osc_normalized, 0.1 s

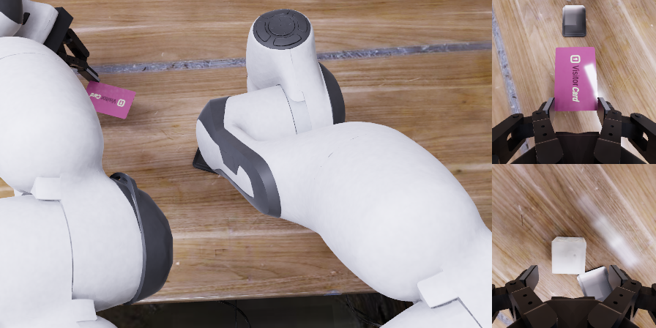R 546 -39 105, -2 -2 -100, -75 66 0, 85. L 644 283 142, -17 -44 -89, -94 35 0, 50. Camera 157 35 1006, 36 -2 -93, -6 -100 0

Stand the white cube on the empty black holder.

[-0.002, -0.021, -0.002, 0.006, -0.005, -0.018, -1.00, 0.000, 0.000, 0.000, 0.000, 0.000, 0.000, 0.05]
